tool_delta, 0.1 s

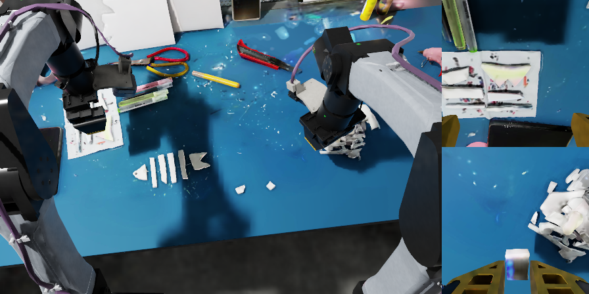R 181 635 326, 0 100 3, 85 -1 53, 14. L -278 606 388, -1 100 -1, 27 -1 -96, 82. Camera 719, -3 90 44, 100 3 0

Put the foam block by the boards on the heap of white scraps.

R494539509501496505496 L500500500500500500501
